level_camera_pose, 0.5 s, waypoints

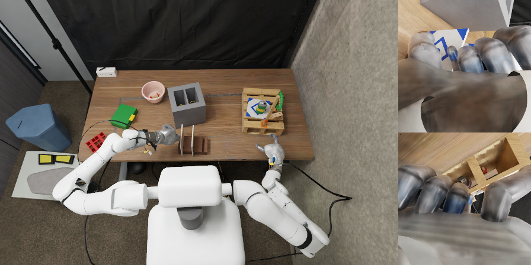R 368 1261 592, -47 53 70, -86 -12 -49, 95, tips -57 -118 216, -67 -232 217, -19 -163 137, 1 -167 131, 22 -172 125. L -172 1186 604, 0 70 71, 99 -9 8, 29, tips -43 142 215, -43 193 217, -11 152 136, 10 155 132, 31 158 127. Camera 1350, -1 89 46, 100 1 0
R592815398453553570414488451095t500500500i500500500m500500500r500500500l500500500 L457796401500570571599491508029t500500500i500500500m500500500r500500500l500500500

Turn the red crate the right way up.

L434804397488570571597494523041t498497501i498505501
